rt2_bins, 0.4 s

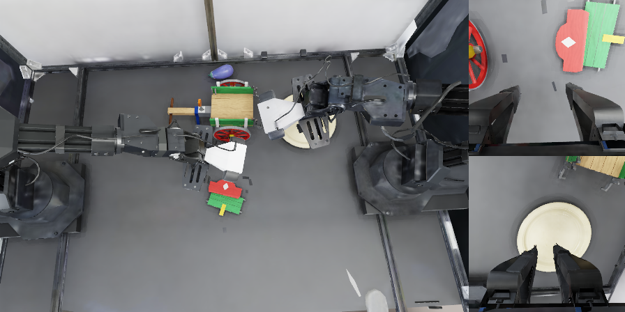R 120 -193 181, 22 11 -97, 95 19 24, 17. L 48 24 95, 6 -23 -97, -96 24 -11, 51. Camera -162 -30 810, 31 -1 -95, -6 -100 -1

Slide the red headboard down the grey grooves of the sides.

0 128 128 128 128 128 128 183 113 122 115 160 154 121 42
